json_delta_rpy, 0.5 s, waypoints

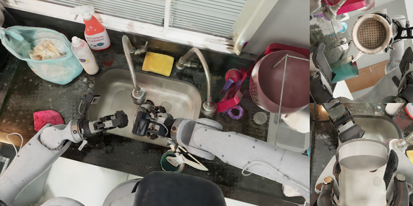R 347 129 222, 16 82 -54, 98 -7 19, 70. L 331 188 201, 43 -89 17, -29 5 96, 102. Camera 187 44 1094, 24 6 -97, 23 -97 0

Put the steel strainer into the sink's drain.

{"right": {"position": {"x": -0.3, "y": 0.2, "z": -0.1}, "rotation": {"roll": 0.1, "pitch": 0.0, "yaw": 0.0}, "grip": 0.24}, "left": {"position": {"x": -4.7, "y": -1.6, "z": 9.2}, "rotation": {"roll": -7.6, "pitch": 8.1, "yaw": -2.1}, "grip": 0.86}}
